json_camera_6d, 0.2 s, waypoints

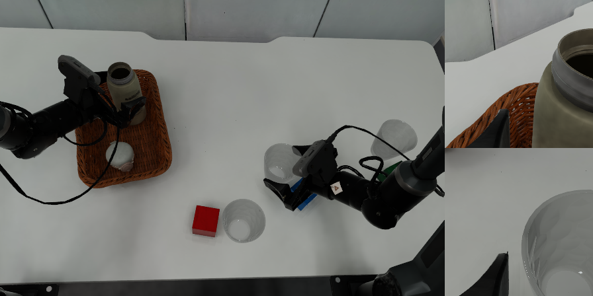R 133 40 709, -66 -25 71, 65 -66 38, 99. L -216 -128 709, 55 -49 68, 79 56 -24, 99. Camera 701, 7 -46 -88
{"right": {"position": [0.133, 0.040, 0.709], "rotation": [-0.368, -0.711, -0.599, 0.653, -0.656, 0.378], "gripper": 0.099}, "left": {"position": [-0.216, -0.128, 0.709], "rotation": [0.264, -0.667, -0.696, 0.791, 0.563, -0.239], "gripper": 0.099}}

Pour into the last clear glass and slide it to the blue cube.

{"right": {"position": [0.156, 0.047, 0.683], "rotation": [-0.360, -0.721, -0.592, 0.659, -0.646, 0.385], "gripper": 0.100}, "left": {"position": [-0.230, -0.125, 0.669], "rotation": [0.262, -0.666, -0.699, 0.792, 0.562, -0.239], "gripper": 0.099}}
